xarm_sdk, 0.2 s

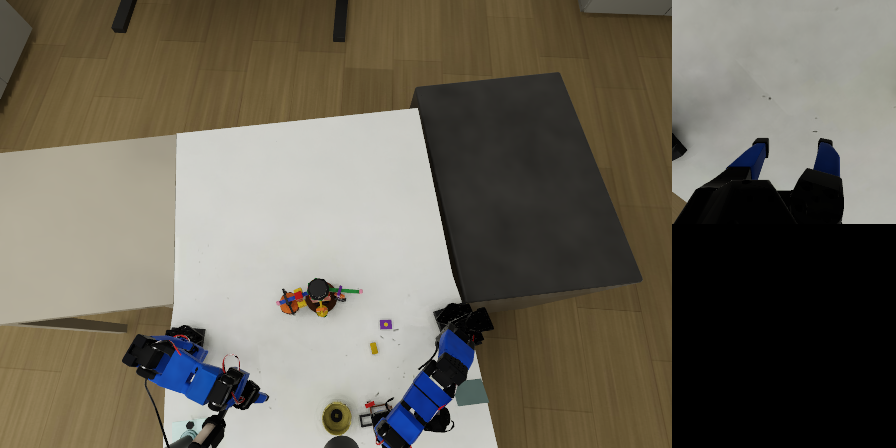R -167 -117 40, 0 1 -100, -99 -15 0, 14. L -85 148 93, -2 -3 -100, -58 -82 4, 45. Camera -25 -43 894, 33 -1 -94, -8 -100 -1
right.set_servo_cartesian([-167.2, -116.7, 40.1, -180.0, 0.5, -81.6])
right.set_gripper_position(101)
left.set_servo_cartesian([-84.7, 147.5, 93.1, 177.8, 0.0, -35.1])
left.set_gripper_position(334)

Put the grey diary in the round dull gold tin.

right.set_servo_cartesian([-167.8, -116.0, 49.6, -180.1, 0.7, -81.6])
right.set_gripper_position(0)
left.set_servo_cartesian([-84.6, 147.6, 93.0, 177.8, 0.0, -35.0])
left.set_gripper_position(340)
